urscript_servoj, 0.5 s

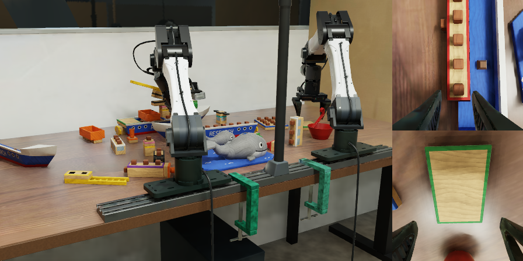R joints -31 126 96 -61 0 -4, 361 -460 50, 0 0 -100, -44 -90 0, 87. L joints -19 142 122 -63 29 76, 456 17 64, -5 -49 -87, -99 11 -1, 34. Camera -784 651 379, 86 -46 -24, -47 -88 0
servoj([-0.5371, 2.2000, 1.6837, -1.0588, -0.0047, -0.0711]) # right
rq_move(23) # right
servoj([-0.3335, 2.4700, 2.1319, -1.1047, 0.5099, 1.3261]) # left
rq_move(164) # left

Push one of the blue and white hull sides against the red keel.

rq_move(24) # right
servoj([-0.3388, 2.4748, 2.0794, -1.0662, 0.5165, 1.3085]) # left
